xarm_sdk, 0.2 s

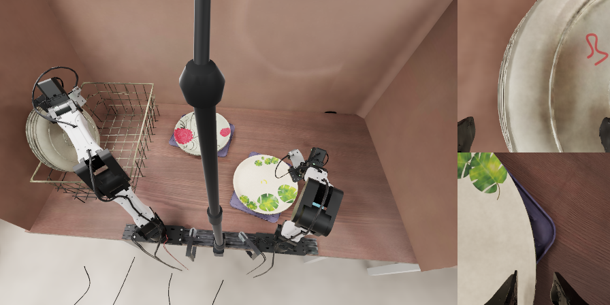R 330 -321 67, 53 10 -84, 46 -87 19, 21. L 341 661 342, 32 80 -51, -20 -47 -86, 89. Camera -180 -30 964, 54 2 -84, 8 -100 2
right.set_servo_cartesian([329.5, -321.5, 66.5, 167.4, -30.4, 34.5])
right.set_gripper_position(186)
left.set_servo_cartesian([340.6, 661.2, 341.6, -120.6, 0.2, -22.3])
left.set_gripper_position(785)

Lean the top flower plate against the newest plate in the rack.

right.set_servo_cartesian([329.6, -321.3, 66.8, 167.4, -30.4, 34.5])
right.set_gripper_position(178)
left.set_servo_cartesian([342.8, 658.8, 347.9, -118.7, -0.4, -25.8])
left.set_gripper_position(791)
